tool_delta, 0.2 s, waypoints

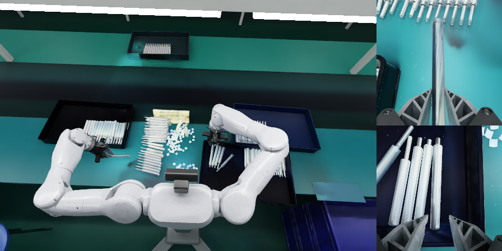R 166 1049 501, -4 98 -21, -98 0 18, 24. L -437 1070 436, 46 89 1, 2 0 -100, 15. Camera 1130, 1 85 52, 100 -2 0

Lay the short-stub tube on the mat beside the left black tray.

R495495510501500501501 L488501501499499499485
